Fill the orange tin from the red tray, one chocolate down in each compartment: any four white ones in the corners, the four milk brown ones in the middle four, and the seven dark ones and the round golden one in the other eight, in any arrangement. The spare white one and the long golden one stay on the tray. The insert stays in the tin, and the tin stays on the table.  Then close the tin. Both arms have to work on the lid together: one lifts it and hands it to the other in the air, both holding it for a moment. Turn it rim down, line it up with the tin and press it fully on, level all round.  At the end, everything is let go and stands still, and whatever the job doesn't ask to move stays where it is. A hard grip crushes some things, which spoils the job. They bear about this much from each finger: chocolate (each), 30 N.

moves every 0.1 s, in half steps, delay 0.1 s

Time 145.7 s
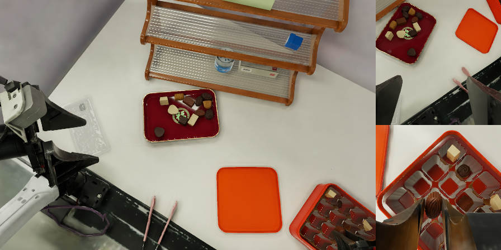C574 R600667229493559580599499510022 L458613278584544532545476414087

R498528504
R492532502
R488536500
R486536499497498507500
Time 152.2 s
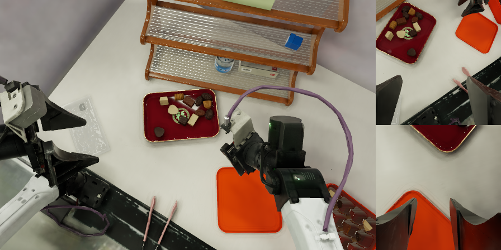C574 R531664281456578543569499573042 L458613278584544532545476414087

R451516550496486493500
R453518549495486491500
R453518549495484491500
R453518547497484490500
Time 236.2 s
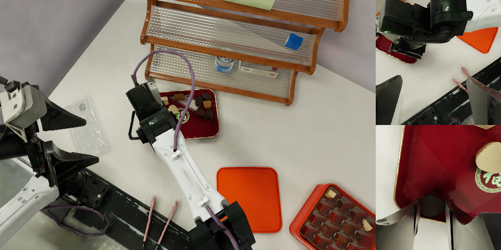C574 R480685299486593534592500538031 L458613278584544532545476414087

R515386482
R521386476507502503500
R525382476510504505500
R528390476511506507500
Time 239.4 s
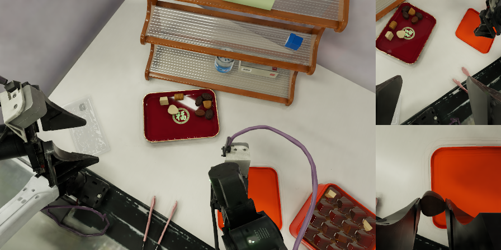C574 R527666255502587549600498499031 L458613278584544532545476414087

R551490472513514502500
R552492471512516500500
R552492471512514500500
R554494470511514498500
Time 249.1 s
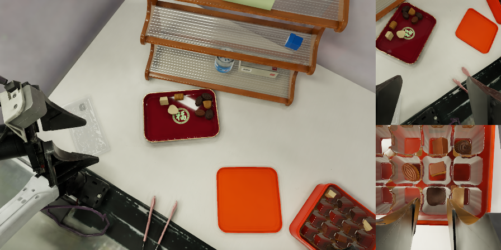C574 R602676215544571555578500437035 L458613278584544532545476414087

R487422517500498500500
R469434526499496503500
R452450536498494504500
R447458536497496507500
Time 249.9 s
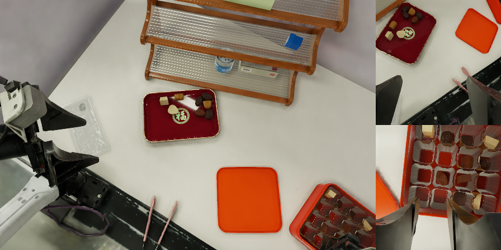C574 R592663225538571560585500447035 L458613278584544532545476414087

R459476536497500499511
R462478537497500499511
R463476539499498498508
R464476541499498498500
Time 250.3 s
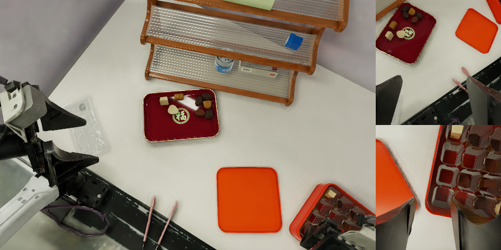C574 R583663232531573561589500454045 L458613278584544532545476414087

R461478544499498498500
R460478550499498498500
R459476555499496498500
R459472560502496496500
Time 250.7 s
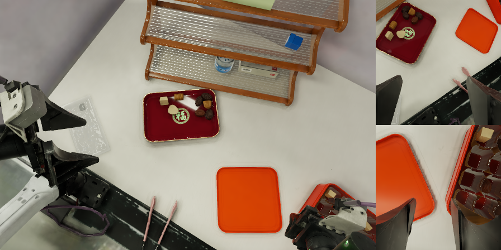C574 R574664238525575561593500462045 L458613278584544532545476414087

R458470565505494497500
R453470570507494496500
R451470574507494496500
R450470577507494496500
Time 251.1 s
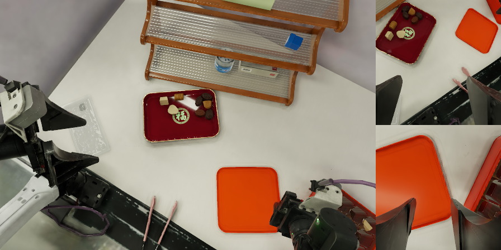C574 R565665246518578561596500472045 L458613278584544532545476414087

R452470576507494496500
R454470575507494496500
R456470573508494498500
R453472573508494498500
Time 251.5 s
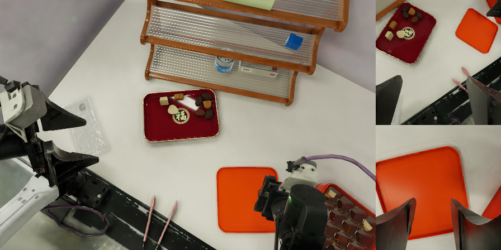C574 R555665254512579560598500481045 L458613278584544532545476414087

R452472571508494498500
R450474572508492498500
R449474570510492497500
R451474569508492498500
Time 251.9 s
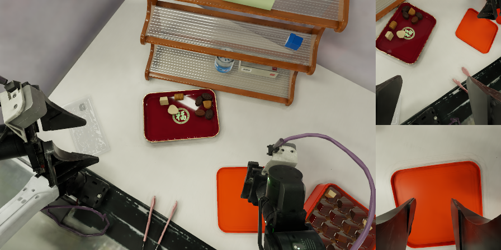C574 R547665262506580560599501489045 L458613278584544532545476414087

R448476569508492498500
R447476571508492498500
R446478570508490498500
R445480568508490498500
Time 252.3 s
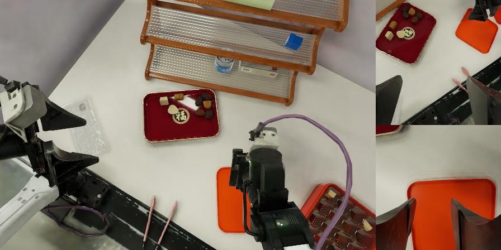C574 R539666270501580559600501497045 L458613278584544532545476414087

R444480566508490498500
R442478567506488499500
R440480567505488497500
R440482567505488497500
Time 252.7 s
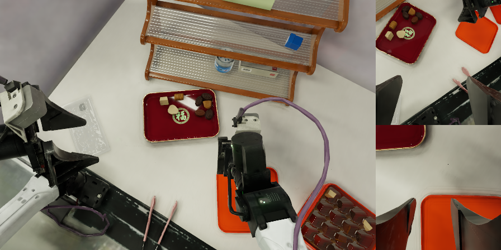C574 R531667278498581559600501503045 L458613278584544532545476414087

R438486560503486498500
R438488556503484498500
R440488555502484499500
R439488553501484497500
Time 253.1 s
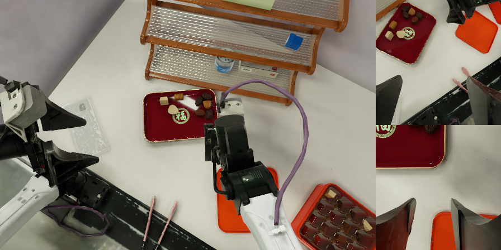C574 R523667287494580559599500510045 L458613278584544532545476414087

R438488552501484497500
R437492547498482497500
R437494543498482497500
R439494542498482497500
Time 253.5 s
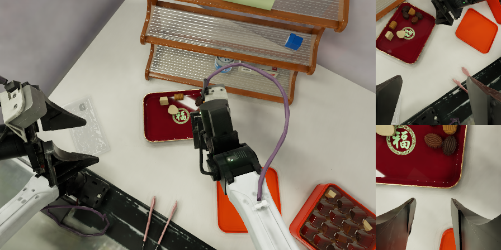C574 R515668295489580559598501518045 L458613278584544532545476414087

R439494539498484497500
R441494538496484498500
R441494538496484498500
R442496535496484498500
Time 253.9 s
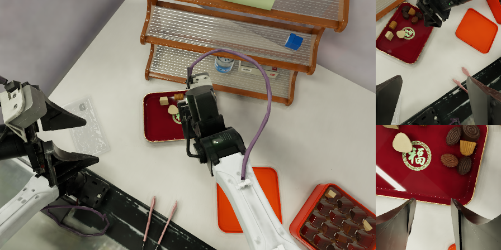C574 R508668303485581557597501525045 L458613278584544532545476414087

R443500530495484496500
R444500527495484496500
R446504526495486496500
R447508525495486496500
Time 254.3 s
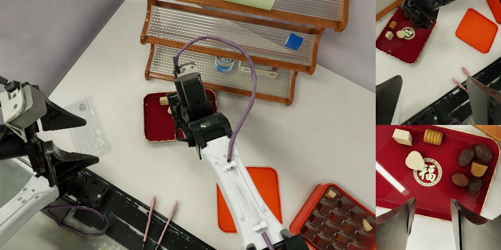C574 R501670309482581555595500531045 L458613278584544532545476414087

R452514522498488497500
R456516517498490497500
R462514511498492497500
R465508512498494497500
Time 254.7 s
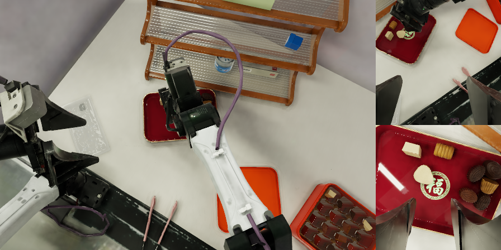C574 R496673314480582553594500535045 L458613278584544532545476414087

R468504510
R471504506
R473504502
R474504504
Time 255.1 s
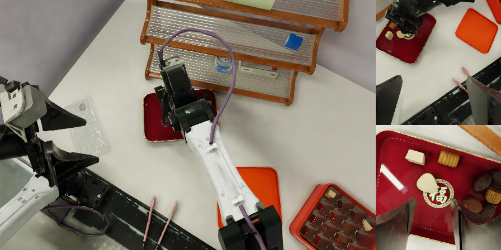C574 R494676316479583552593500536045 L458613278584544532545476414087

R474504507
R476500503
R478498499
R482492497
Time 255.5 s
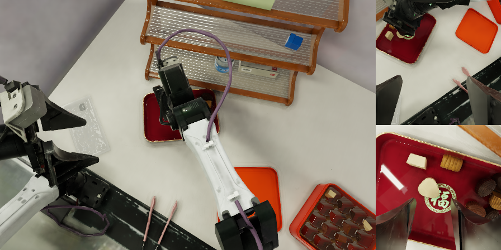C574 R492678317479583552593500537045 L458613278584544532545476414087

R482490497
R483490499
R483490499
R485492498
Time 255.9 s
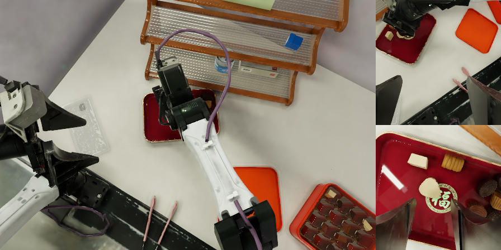C574 R492677317479583552593500537045 L458613278584544532545476414087

R491498496
hold
R505502501
R507500503
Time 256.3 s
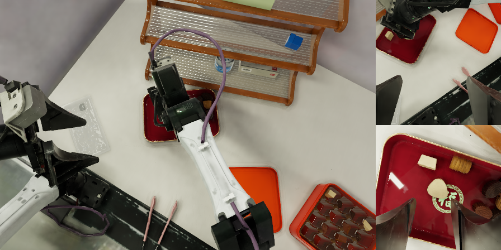C574 R489677316478583551592500539045 L458613278584544532545476414087

R507498503
R507498503
R505498504
R505498504
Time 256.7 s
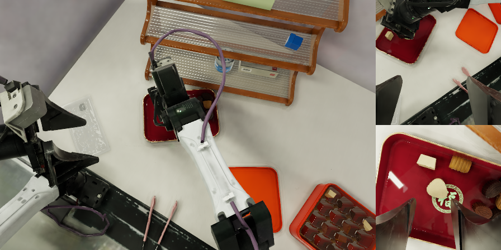C574 R489677316478583551592500539045 L458613278584544532545476414087

R504498502
R504498502
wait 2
R503508505501504502500
R505518509501506502500
R504528511
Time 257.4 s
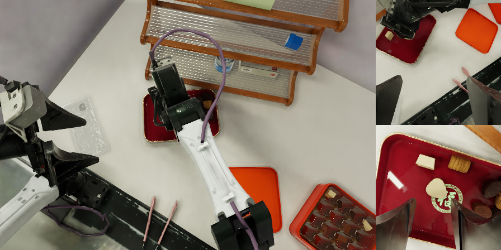C574 R489677316479583552593500537045 L458613278584544532545476414087

R504538511
R503548510
R503552505
R505550504
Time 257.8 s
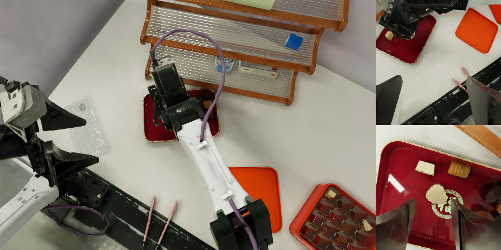C574 R489679318479582554593500537045 L458613278584544532545476414087

R505546501
R507542503
R505540501
R505540501
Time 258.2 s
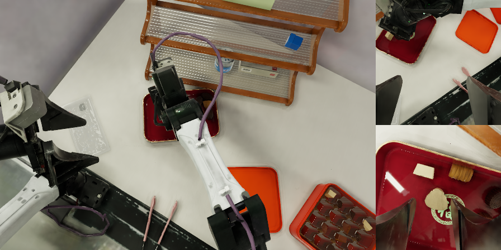C574 R488682319479582553593500537045 L458613278584544532545476414087

R507538500
R508532498
R510528497
R509526495
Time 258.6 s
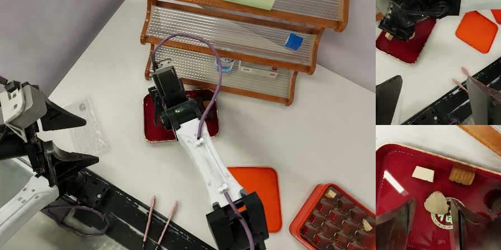C574 R488684319479582554593500537045 L458613278584544532545476414087

R509526495
R509524495
R508520498
R504512500
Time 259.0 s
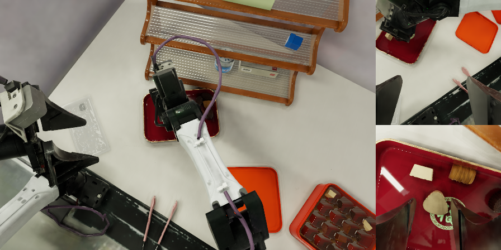C574 R489686319479582553593500536045 L458613278584544532545476414087

R503508501
R499504498
hold
hold
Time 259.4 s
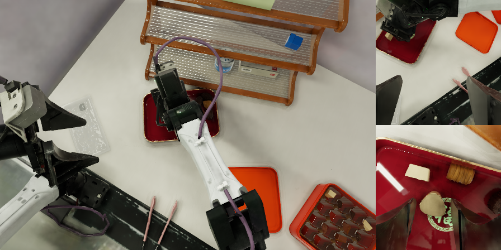C574 R489687319480583553593500536045 L458613278584544532545476414087

hold
R499500498500500500481
R499500498500500500481
R499500498500500500486
R499500498500500500494
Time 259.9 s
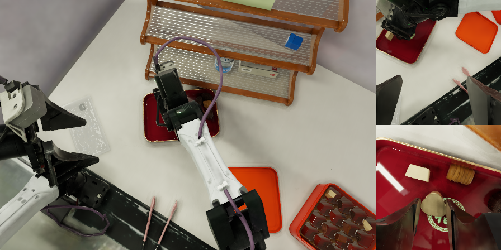C574 R489687319480582553593500536033 L458613278584544532545476414087

R499500498500500500494
R500500500500500500494
R502500499499500498504
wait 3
R499490498
R498480497
R498466497
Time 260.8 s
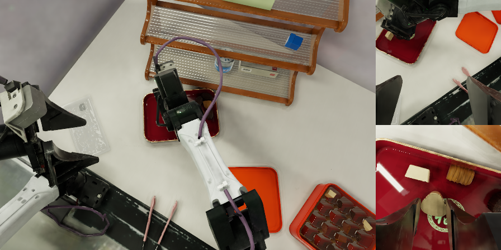C574 R489687319480582553593500536033 L458613278584544532545476414087

R498456497
R496432500
R493414504
R500400500
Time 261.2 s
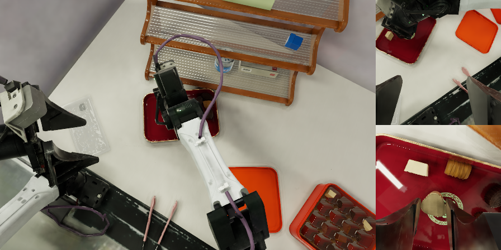C574 R490684318481584551594499535033 L458613278584544532545476414087

R508394493
R520410479501504502500
R530412468501506502500
R532406464505506504500
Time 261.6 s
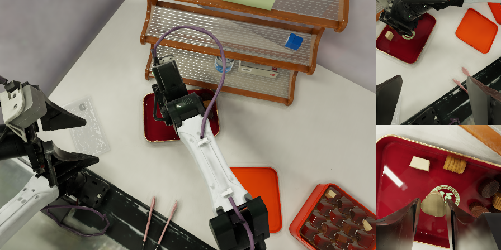C574 R491678317482585549594499535033 L458613278584544532545476414087

R538400463508508505500
R543404463508510505500
R544414464508512505500
R546432460505514504500
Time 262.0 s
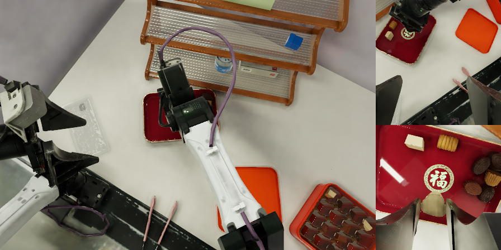C574 R496671310484586548595499532033 L458613278584544532545476414087

R547442458505514504500
R549448457505516504500
R550448458508518505500
R551448460509520507500
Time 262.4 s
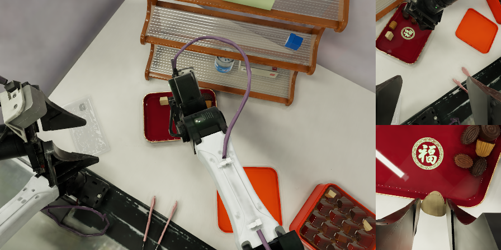C574 R504671302489589544597499526033 L458613278584544532545476414087

R551448460509522507500
R554450458509522507500
R555454455508524505500
R557458452508524505500
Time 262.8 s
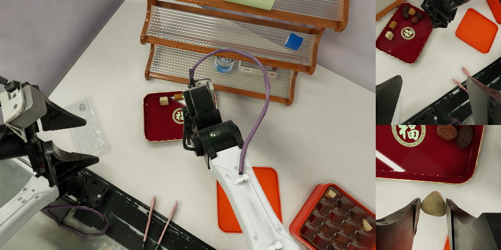C574 R512670293493590542599500516033 L458613278584544532545476414087

R559460451507524503500
R561462447505524504500
R563464446505524504500
R566468444504524502500
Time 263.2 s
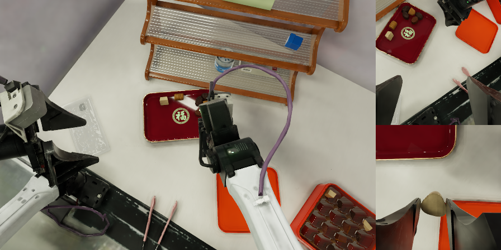C574 R521669284498592540600500505033 L458613278584544532545476414087

R567470441502526503500
R567472441502526503500
R568474438499526503500
R569478433497524502500
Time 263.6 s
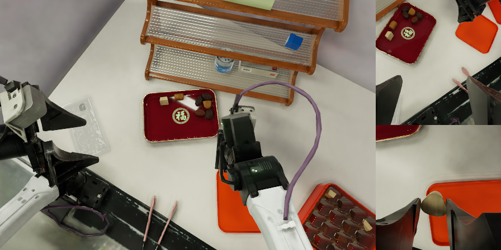C574 R532668275502592539600501493033 L458613278584544532545476414087

R570480430495524503500
R569482428494524501500
R571484427492524502500
R567484429493524504500
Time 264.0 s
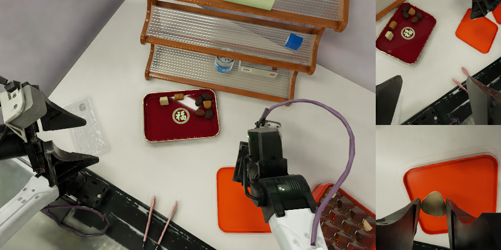C574 R543667266507593535598500480033 L458613278584544532545476414087

R568486426493524504500
R567486425491522505500
R563486427492520507500
R562488428492520507500
